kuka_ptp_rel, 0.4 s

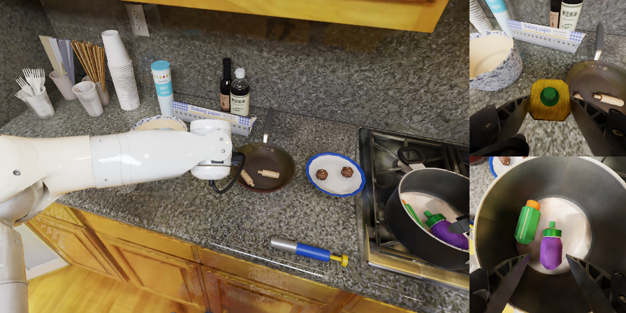R joints 46 -41 -69 -56 68 38 70, 500 -452 121, 20 17 -97, 51 -86 -5, 60. L joints -21 -56 24 -94 -154 9 67, 596 148 90, 61 13 -78, 21 -98 0, 58. Camera 87 -15 668, 68 15 -72, 21 -98 0

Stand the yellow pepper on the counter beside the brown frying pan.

R: PTP_REL {A1 6.12, A2 -0.76, A3 -0.06, A4 -4.59, A5 -0.31, A6 2.87, A7 1.27}
R: GRIP(36.0)
L: PTP_REL {A1 -2.33, A2 6.30, A3 0.61, A4 -10.47, A5 5.11, A6 6.92, A7 -6.80}
L: GRIP(17.0)
